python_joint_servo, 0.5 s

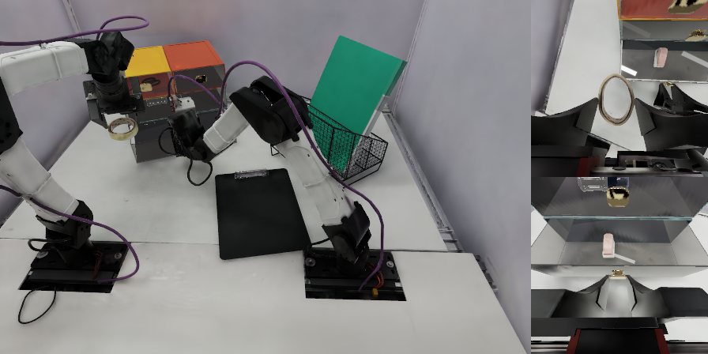R joints 56 131 81 28 32 11, 395 138 53, 87 36 -32, 39 -92 1, 35. L joints -15 79 69 -50 -25 -31, 319 282 177, 56 29 -78, 41 -91 -4, 73. Camera -437 -137 637, 76 3 -65, 4 -100 0
right.servo_j([0.979, 2.279, 1.405, 0.481, 0.552, 0.197])
right.gripper.move(0.035)
left.servo_j([-0.265, 1.379, 1.213, -0.872, -0.432, -0.542])
left.gripper.move(0.073)

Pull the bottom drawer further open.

right.servo_j([1.067, 2.119, 1.134, 0.536, 0.634, 0.262])
right.gripper.move(0.000)
left.gripper.move(0.032)
